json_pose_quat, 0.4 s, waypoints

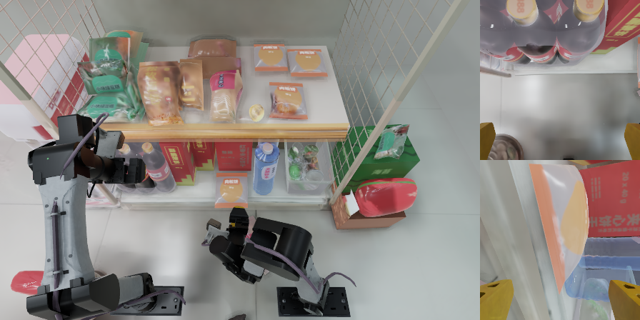R 262 -17 161, 96 0 -27, 27 -15 95, 68. L 275 291 430, 45 -1 -90, 0 -100 2, 94. Camera -97 -38 1048, 55 1 -83, 1 -100 -1
{"right": {"position": [0.262, -0.017, 0.161], "rotation": [0.394, 0.602, 0.521, 0.459], "gripper": 0.068}, "left": {"position": [0.275, 0.291, 0.430], "rotation": [0.008, 0.973, 0.002, 0.229], "gripper": 0.094}}

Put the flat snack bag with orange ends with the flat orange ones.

{"right": {"position": [0.266, 0.000, 0.158], "rotation": [0.452, 0.552, 0.554, 0.429]}, "left": {"position": [0.275, 0.291, 0.431]}}
